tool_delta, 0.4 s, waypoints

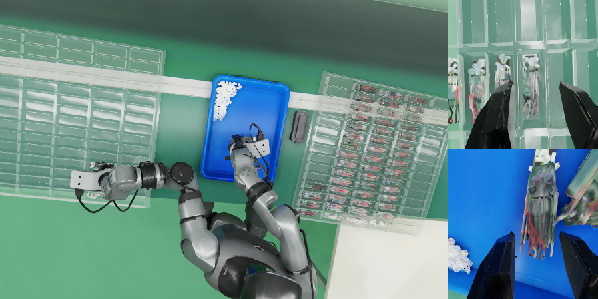R 147 961 -147, 5 99 13, 16 12 -98, 37. L -279 926 -218, -52 85 8, 17 1 99, 37. Camera 991, 11 98 -17, 99 -11 0

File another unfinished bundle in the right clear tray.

R501500501500500500463 L500499500500499500501
